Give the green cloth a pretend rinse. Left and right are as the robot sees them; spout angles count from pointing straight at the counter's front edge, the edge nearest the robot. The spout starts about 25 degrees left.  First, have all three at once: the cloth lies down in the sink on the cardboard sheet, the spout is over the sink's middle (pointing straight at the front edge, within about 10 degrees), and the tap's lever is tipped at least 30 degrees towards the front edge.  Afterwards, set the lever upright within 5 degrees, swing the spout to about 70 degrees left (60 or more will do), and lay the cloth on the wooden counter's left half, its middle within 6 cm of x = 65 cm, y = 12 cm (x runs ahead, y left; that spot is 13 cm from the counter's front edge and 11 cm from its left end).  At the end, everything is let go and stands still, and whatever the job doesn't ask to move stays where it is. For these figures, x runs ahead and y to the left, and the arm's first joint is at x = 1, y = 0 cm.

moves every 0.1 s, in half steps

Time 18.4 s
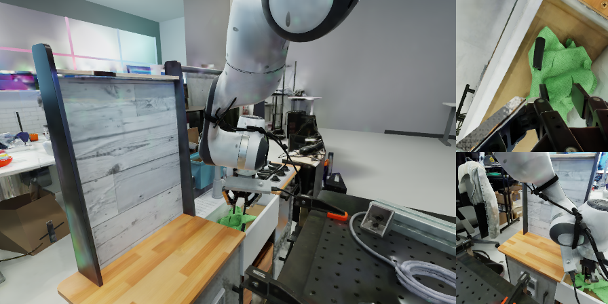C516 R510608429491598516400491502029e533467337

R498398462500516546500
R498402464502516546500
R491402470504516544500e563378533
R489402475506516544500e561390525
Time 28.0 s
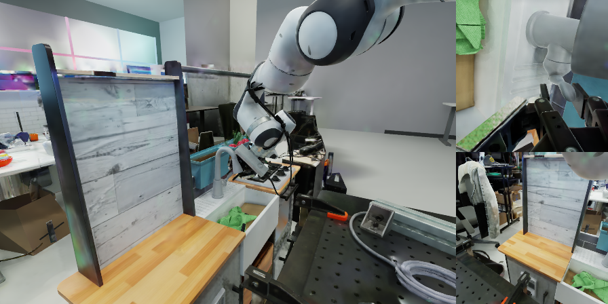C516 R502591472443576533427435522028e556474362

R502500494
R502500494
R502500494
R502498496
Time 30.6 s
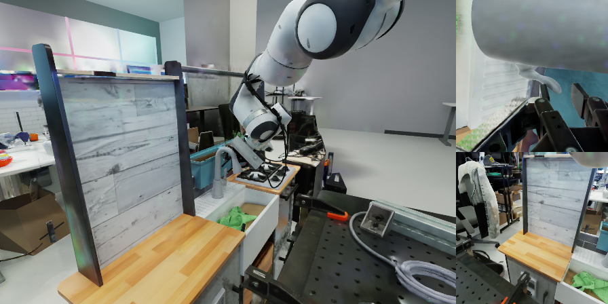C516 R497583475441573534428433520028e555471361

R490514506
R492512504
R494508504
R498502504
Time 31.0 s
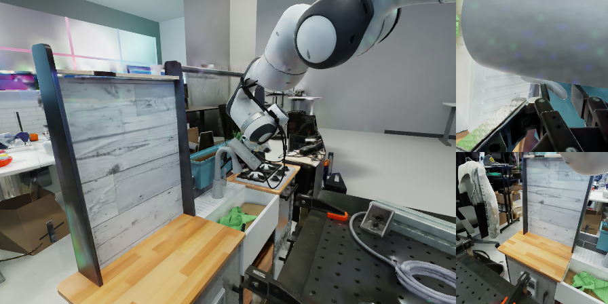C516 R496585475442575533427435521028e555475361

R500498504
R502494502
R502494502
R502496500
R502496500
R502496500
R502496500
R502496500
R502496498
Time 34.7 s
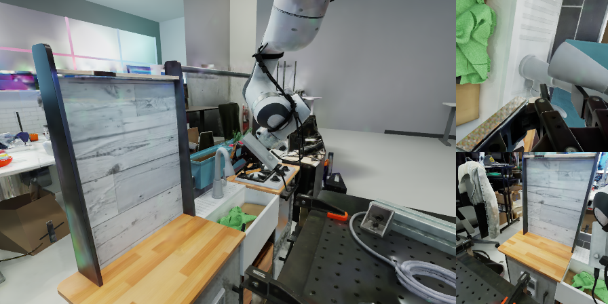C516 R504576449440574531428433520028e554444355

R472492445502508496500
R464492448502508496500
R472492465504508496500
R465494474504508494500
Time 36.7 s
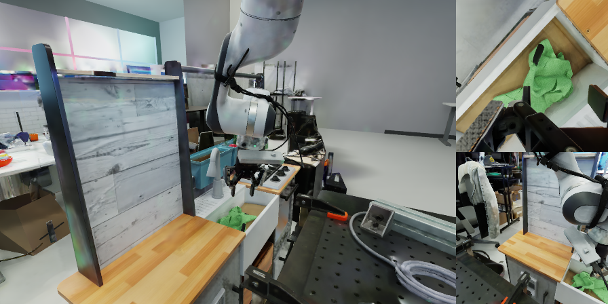C516 R513591425491600502404492472062e538449339

R498544546504480464500
R496538546503484470500
R492528544507490478500
R490522544507492480500
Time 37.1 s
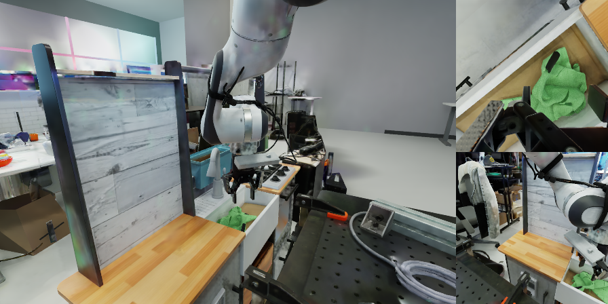C516 R514596425504600499407503463062e535457338

R490520540507492480500
R490520538505490478500
R488522538505490478500
R486520537507492482500
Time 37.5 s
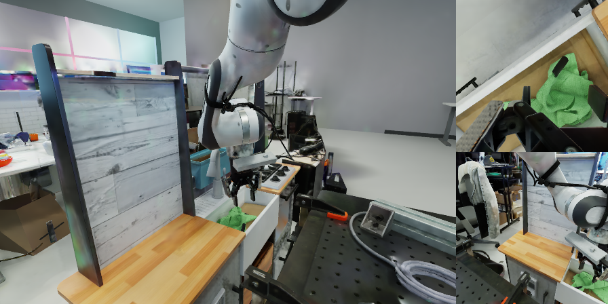C516 R515598426512599497410509457062e534461338

R484516537509496486500
R484510535510500490500
R484506533510502492500
R485502531510502494500
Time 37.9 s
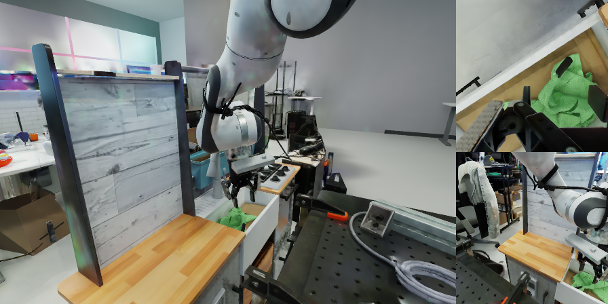C516 R516600427515599498412512455062e534464338

R483500529510502494500
R483502525508502496500
R481502517506500498500
R485502511
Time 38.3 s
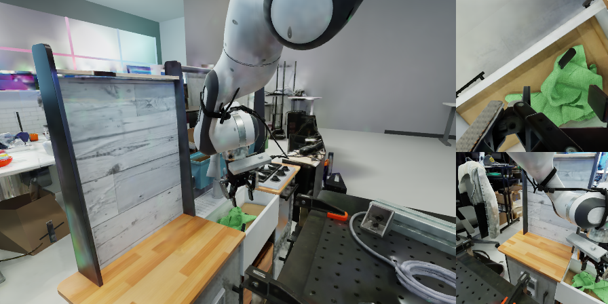C516 R514600430517599501412516456062e533467338

R494500506
R498498504
R502496500
R502496500
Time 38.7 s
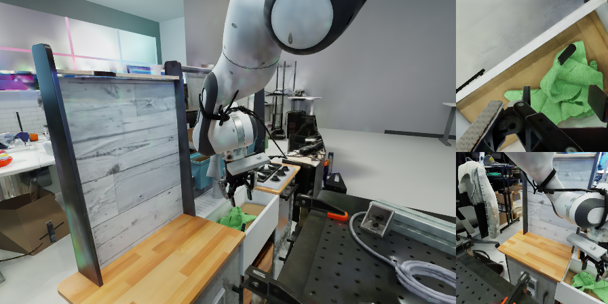C516 R513600431517599502412516456062e533468338

R500496498
R500498496
R500498496
R500498496
R500498496
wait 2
R496528498
R492556498
R488578501
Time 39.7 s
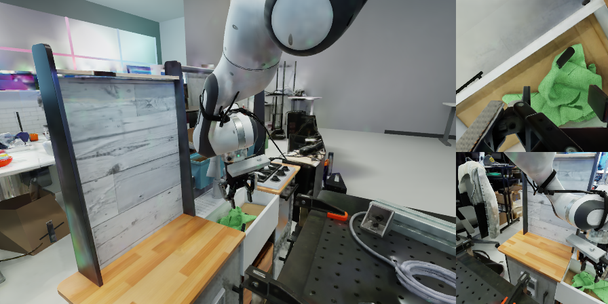C516 R513602430517599501411515456062e534469338

R488598507
R487610513
R489596516
R491586518
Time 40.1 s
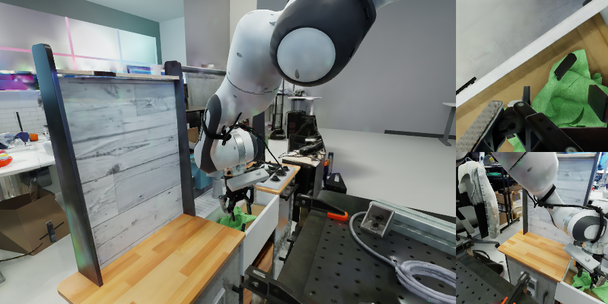C516 R513613428517599499411515456062e536478341

R491576518
R493572518e535568528
R495574516e539566528
R495558516506500502460
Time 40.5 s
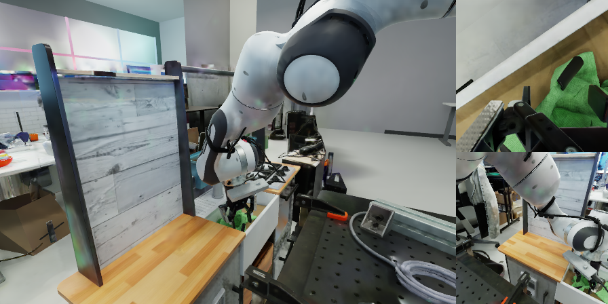C516 R514622429518598499412515456062e539486344

R493540516506500502460
R491526514506500502460
R489518512506500502460
R490518508506500500460
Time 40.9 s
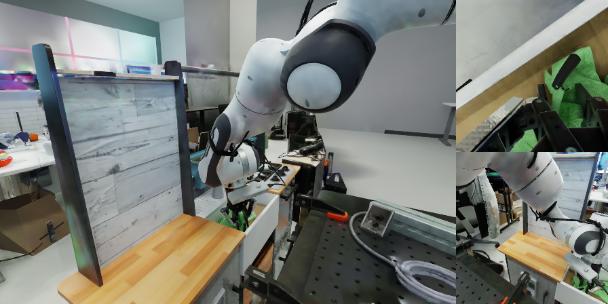C516 R514625430517599499411515456032e541488345

R492518506504498500467
R492518504504498500469
R492516506504498502469
R492512506504498502469
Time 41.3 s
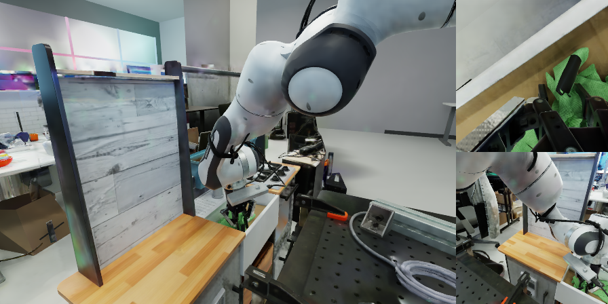C516 R514626430518598500411516457031e541489345

R492510506
R492510506
R492510506
R492510506
R494468504
R498428502
R500388498
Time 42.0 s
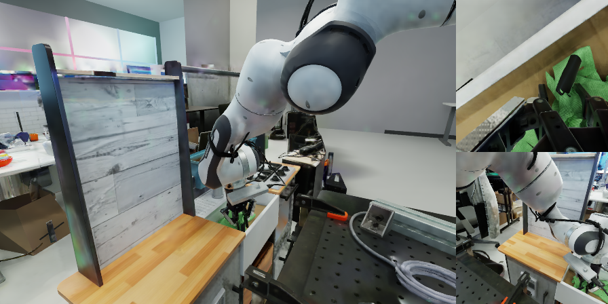C516 R514624431518598500411516457031e541487345

R502352492
R507330478502502508490
R514326459497506514490
R524372449493508512490
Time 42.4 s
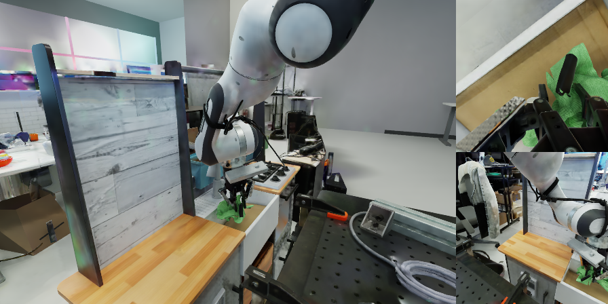C516 R512607434515599504410515458030e537473343

R533378435493510516490
R537378428495512518490
R538366420495514520490
R536352414495516522490
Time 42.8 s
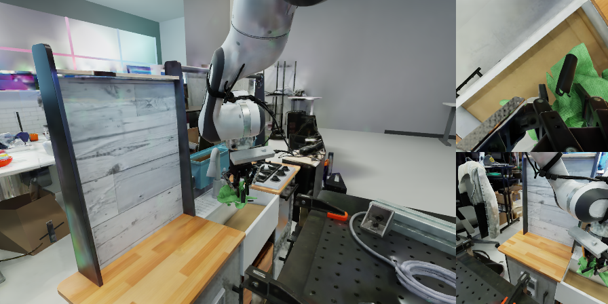C516 R513592430508600503407509464030e536456339

R532382421493512518490
R529420433493506514490
R526456445494502508490
R526480457
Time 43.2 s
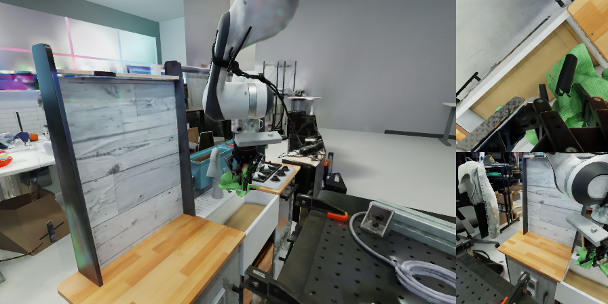C516 R515579425502600502405502469030e538441335

R520490465
R515490469
R513488473
R515490479
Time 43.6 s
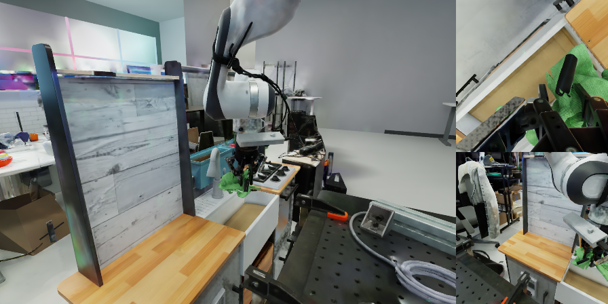C516 R515578422500600501405501468030e538439334

R517492487
R514496495
R508500500
R502502504
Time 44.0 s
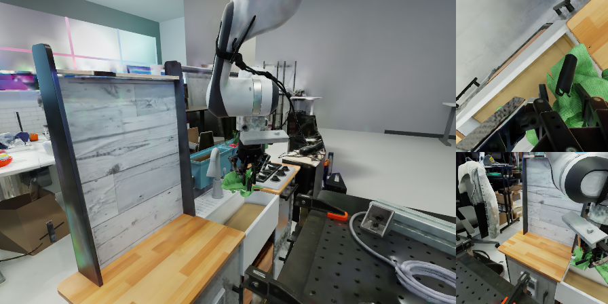C516 R518577420500600500405500468030e539436333

R498504504
R498504504
R498504504
R498504504
R498504506
R498504506
R498504506
R498504506
R483504479
R466506454
R453506430
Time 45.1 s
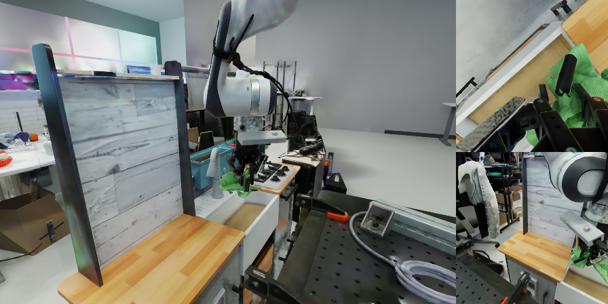C516 R514577418500600500406500467030e538436332

R463504438
R463502432
R463500428
R459498422
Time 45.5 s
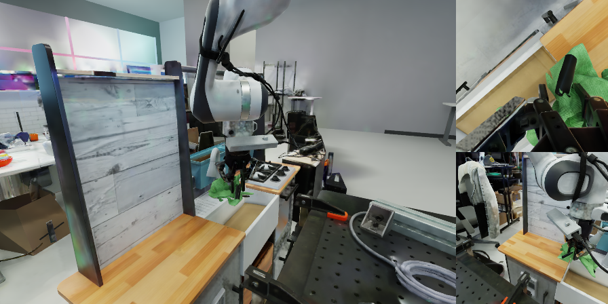C516 R507578409501600501406501466030e535436325

R471494437
R465494434
R457494430500506502490
R447494424498506504490
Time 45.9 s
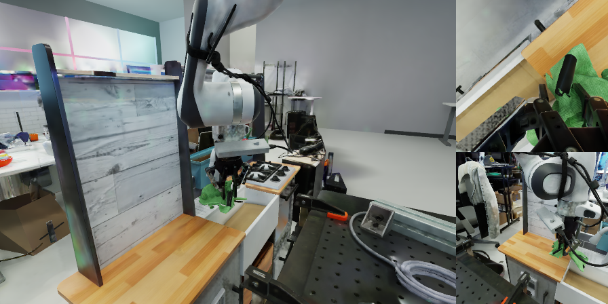C516 R500579400501600501406502466030e533436320

R461492436498506504490
R457494436498506502490
R453498438498506502490
R441500431498506502490
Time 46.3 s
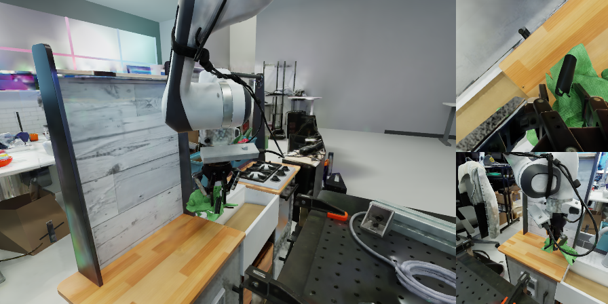C516 R493580392501600501406501466030e531436315

R452500446
R446502448
R442506449
R432510447
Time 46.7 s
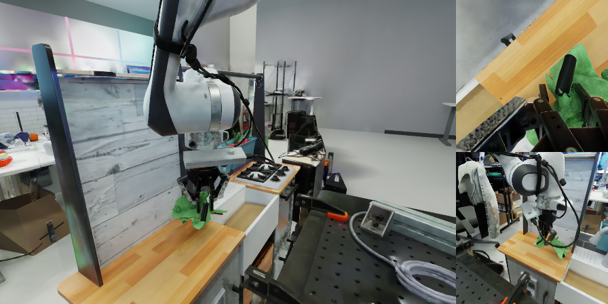C516 R484580383500600500406500467030e530437310

R450512460
R452520454
R454528448
R449532440
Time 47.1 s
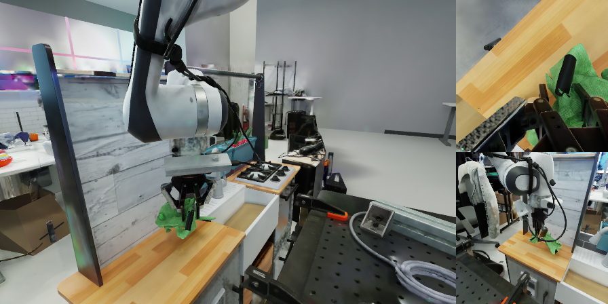C516 R476582376499600500406499467030e528439306

R449538432
R453544426e482538459
R461544428e484536461
R465548428
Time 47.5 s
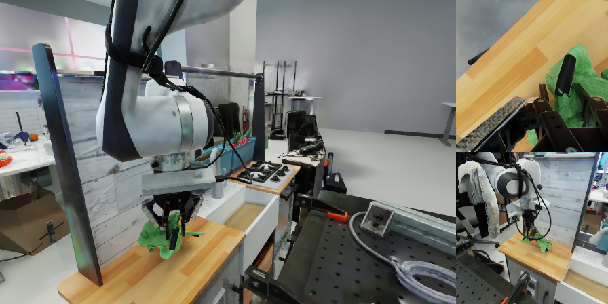C516 R470586365500600500406500467030e526442301

R467550428
R467548430
R469548437
R472546445
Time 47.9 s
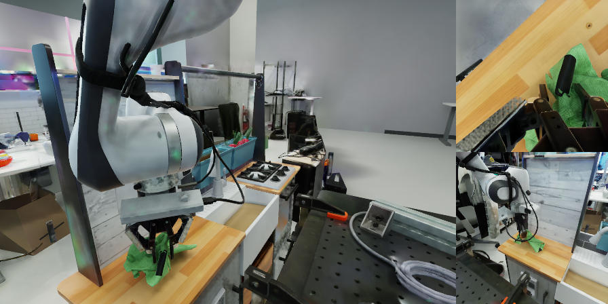C516 R465593353501600500406501466030e525447295

R476542453
R482534465
R483530473
R485528477
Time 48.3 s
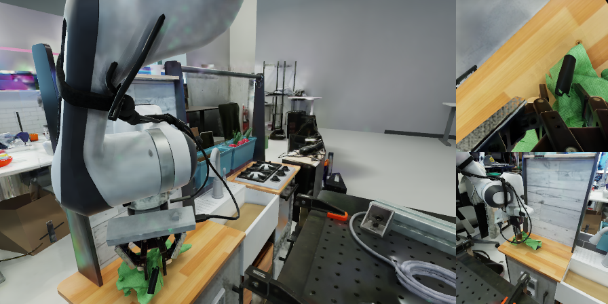C516 R463598348501600501406501466030e524451293

R487526481
R489524481
R491522482
R491522482
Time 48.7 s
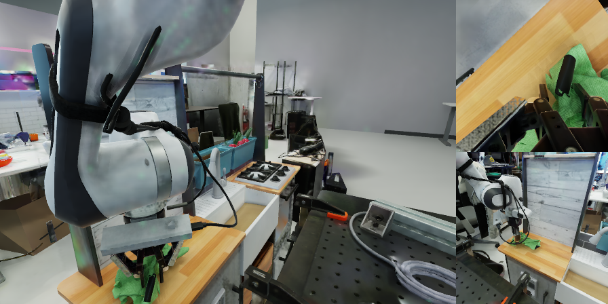C516 R461600345501600501406501466030e523453292

R491520482
R491518484
R493514488
R494512492
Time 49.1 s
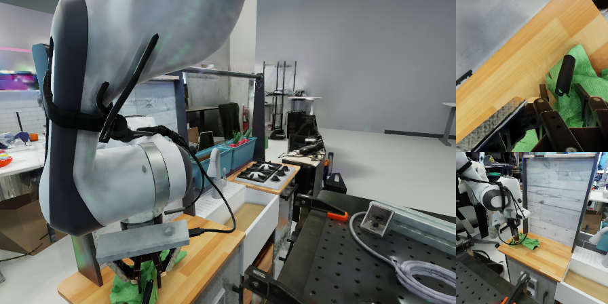C516 R461602344501600501406501466029e523454291

R496510494
R496508494
R496508494
R496508494
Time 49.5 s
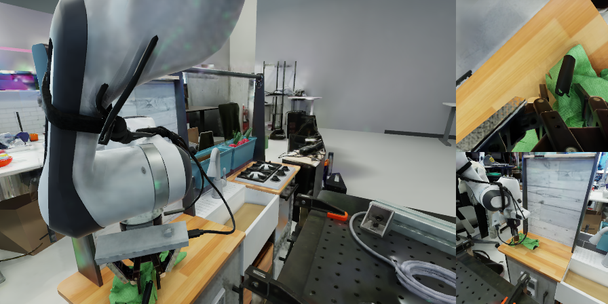C516 R461602344501600501406501467029e523454291

R498506496
R498506498
hold
hold
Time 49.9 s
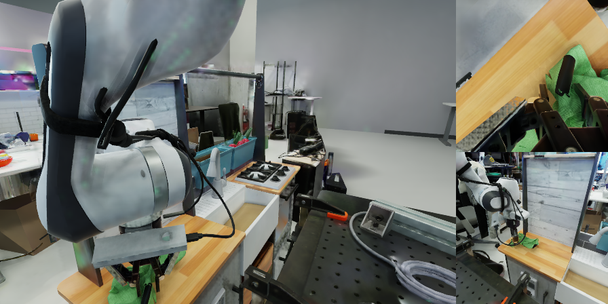C516 R460603343500600501405501469029e523455291

hold
hold
R500498502500500500532
R502496502500500500532
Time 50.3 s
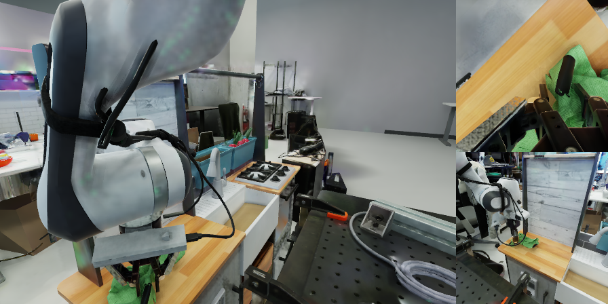C516 R460603343500600501405500469033e523455292

R502496500500498500532
R502498500500498500525
R502456498500498500516
R502414498500498500508
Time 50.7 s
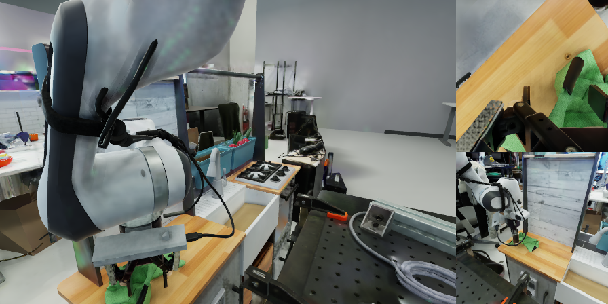C516 R459602343500600501405500469062e523454291

R512376493
R531350481
R558342463496498494500
R562380459496498494500
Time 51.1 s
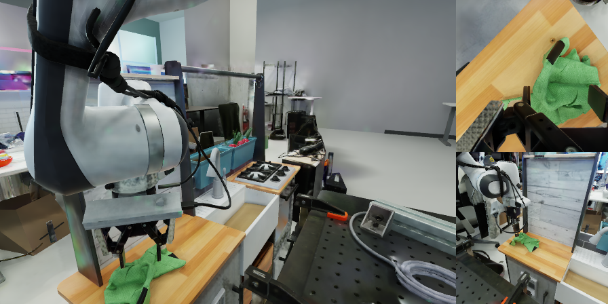C516 R457588345497600503405498469062e526444289

R576386453496500492500
R568422461496500492500
R559448471496500492500
R545466478496500492500
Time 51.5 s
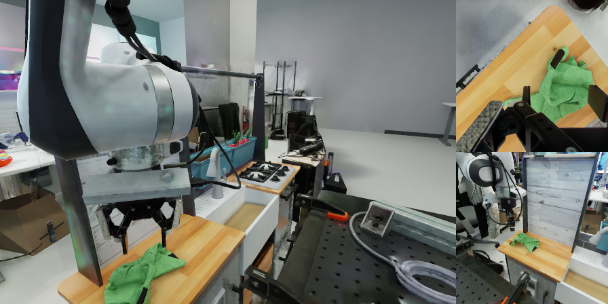C516 R462576341497600502405498469062e531433285

R539478486496500494500
R533482489496500494500
R529482489496500494500
R521480489
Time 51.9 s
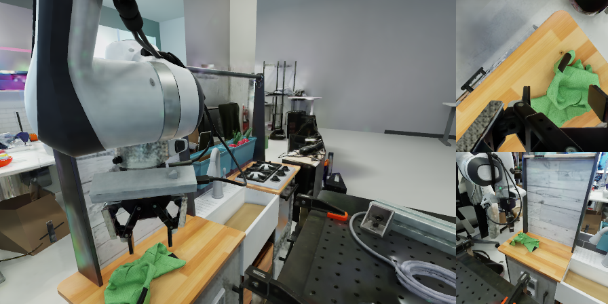C516 R465575340500600501405500469062e532431285

R513482489
R506488492
R502496496
hold
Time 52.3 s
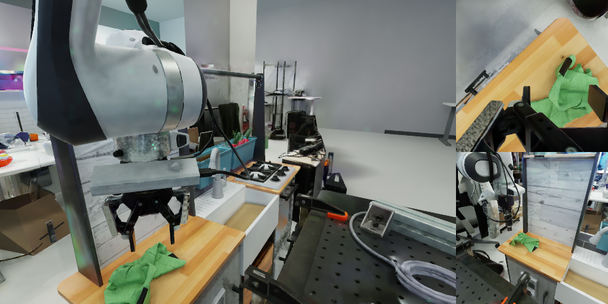C516 R467573338500600500405500469062e533429285

R498506504
R498506504
R496506504
R496504504
R496504504
R496504504
R496504504
R496504504
R496504504
R496504504
R496504504
R496504504
R496502504
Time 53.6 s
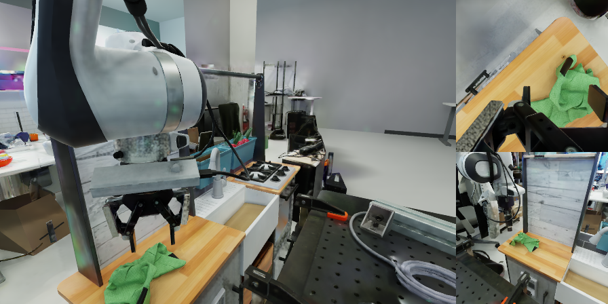C516 R467573339501600500405501469062e533429285

hold
hold
hold
hold
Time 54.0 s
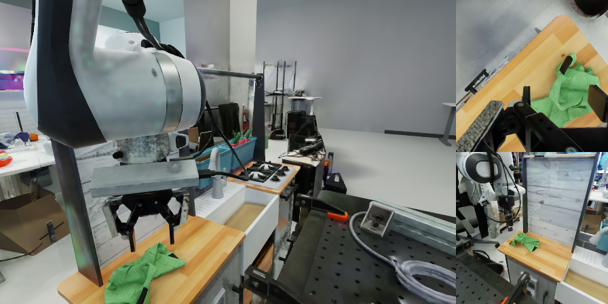C516 R466573339500600501405501469062e533430285

hold
hold
hold
hold
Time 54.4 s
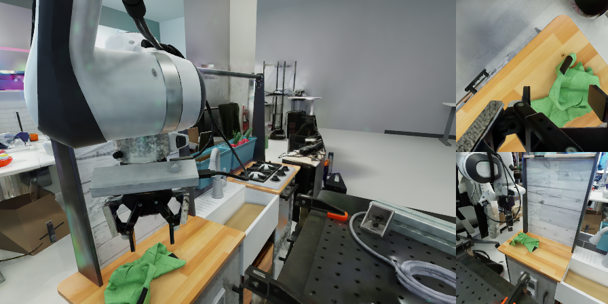C516 R466573339500600501405501469062e533430285

done
